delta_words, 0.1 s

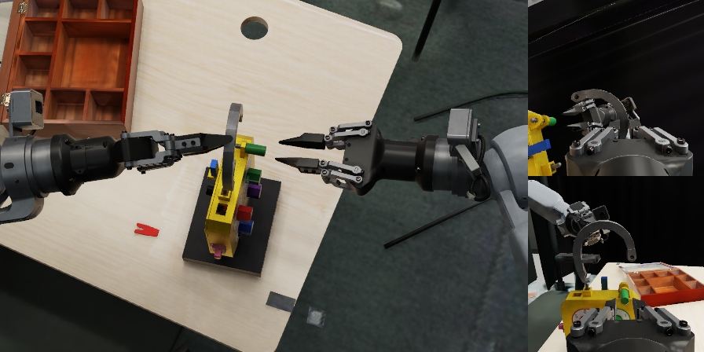R 28 809 374, -95 26 20, 21 1 98, 24. L -46 712 343, 99 -7 13, -2 -94 -33, 13. Camera 1015, 0 92 39, 100 0 0

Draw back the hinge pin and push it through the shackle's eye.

R left 5 down 6 away 2 tipnear 1 open 1 L left 5 down 2 away 3 tipnear 5 cw 2 tipleft 1 close 13
